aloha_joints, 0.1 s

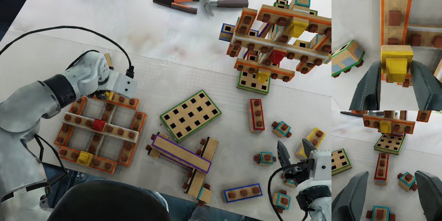R joints 27 -74 -17 -15 73 1 13, 296 -283 142, 91 28 -32, 29 -96 -1, 54. L joints -100 55 -102 20 -20 28 -66, 350 206 69, 8 10 -99, -100 3 -7, 30. Camera 90 -33 687, 37 9 -92, 24 -97 0
[-1.737, 0.966, -1.787, 0.357, -0.352, 0.491, -1.155, 0.37, 0.476, -1.284, -0.291, -0.259, 1.268, 0.021, 0.235, 0.66]

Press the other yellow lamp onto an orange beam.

[-1.692, 1.127, -1.717, 0.190, -0.401, 0.461, -0.989, 0.00, 0.476, -1.284, -0.291, -0.259, 1.268, 0.021, 0.235, 0.68]
